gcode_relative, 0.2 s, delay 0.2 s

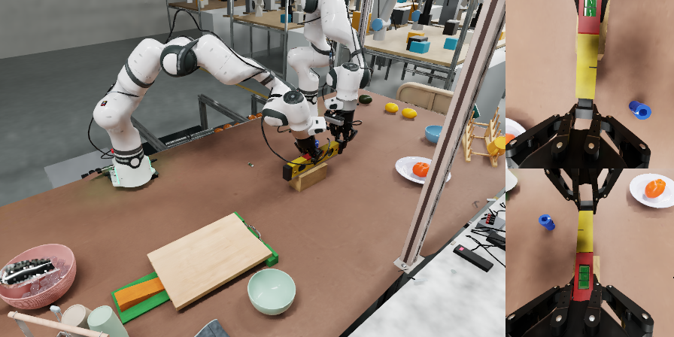R 465 79 107, -3 42 -91, 100 7 0, 33. L 459 270 111, 2 -2 -100, -100 -9 -2, 34. Camera 1270 -850 857, -67 51 -55, 61 79 -1

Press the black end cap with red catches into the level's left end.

T1 G91 G1 X0.0 Y0.0 Z0.0 A0.0 B0.0 C0.0 S0.3
T2 G91 G1 X0.2 Y-0.3 Z0.2 A0.2 B0.0 C0.0 S0.0
